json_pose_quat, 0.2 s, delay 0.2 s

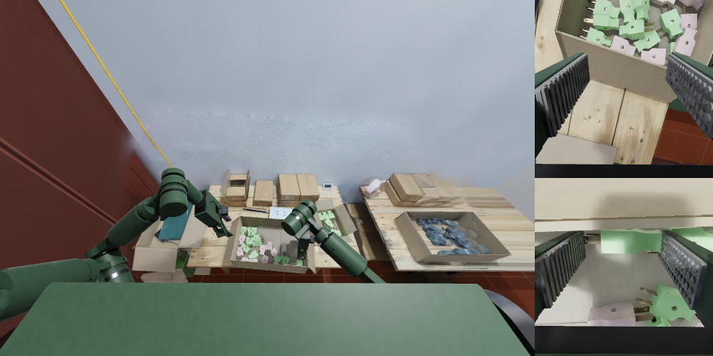R 388 -156 29, -7 -5 -100, -99 11 6, 59. L 429 158 188, 6 -25 -97, -97 -23 0, 61. Base. Camera 114 -1 850, 66 0 -75, 0 -100 0
{"right": {"position": [0.388, -0.156, 0.029], "rotation": [0.044, 0.666, -0.745, -0.003], "gripper": 0.059}, "left": {"position": [0.429, 0.158, 0.188], "rotation": [0.081, 0.778, -0.615, 0.102], "gripper": 0.061}, "base": [0.000, 0.000, 0.000]}

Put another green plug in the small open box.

{"right": {"position": [0.388, -0.156, 0.040], "rotation": [0.045, 0.666, -0.745, -0.003], "gripper": 0.055}, "left": {"rotation": [0.081, 0.778, -0.615, 0.101]}}
